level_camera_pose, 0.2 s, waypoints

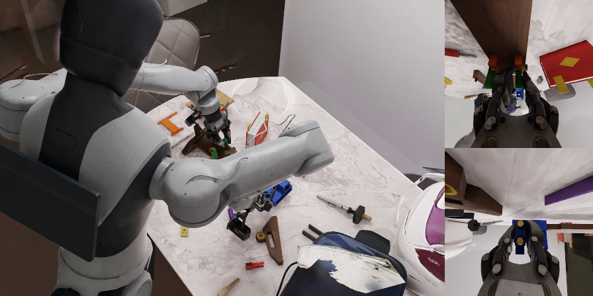R 137 1356 1068, 46 78 44, -71 2 70, 19. L 10 1326 1298, 33 94 -13, 69 -15 70, 13. Camera 1398, 0 72 69, 100 0 0
R534839517546578544429502570019 L503832574533594487569485570013

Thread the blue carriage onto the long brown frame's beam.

R533839518545577545429501570000 L503831574533594487570485570000
